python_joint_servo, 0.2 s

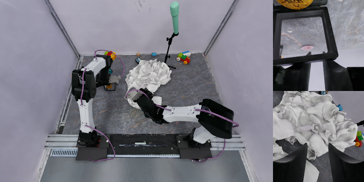R joints 65 93 42 30 47 -28, 284 -6 152, 93 28 -24, 37 -65 67, 39. L joints -9 128 103 -76 -17 75, 384 331 67, -15 31 -94, -99 -11 12, 21. Camera -111 12 852, 49 3 -87, 1 -100 -3
right.servo_j([1.139, 1.618, 0.741, 0.519, 0.823, -0.492])
right.gripper.move(0.039)
left.servo_j([-0.153, 2.238, 1.795, -1.326, -0.290, 1.302])
left.gripper.move(0.021)

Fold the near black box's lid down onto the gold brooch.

right.gripper.move(0.040)
left.servo_j([-0.199, 2.213, 1.796, -1.256, -0.296, 1.297])
left.gripper.move(0.020)
